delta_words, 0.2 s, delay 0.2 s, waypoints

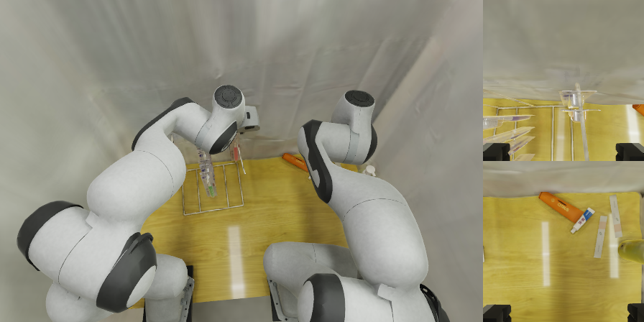R 283 780 435, 1 100 -2, 100 0 8, 78. L -47 776 533, -4 96 28, 99 1 13, 74. Camera 1126, 0 88 48, 100 1 0

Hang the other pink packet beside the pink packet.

R left 1 tipaway 0 L right 16 down 24 away 23 tipnear 2 ccw 1 tipright 1 open 1
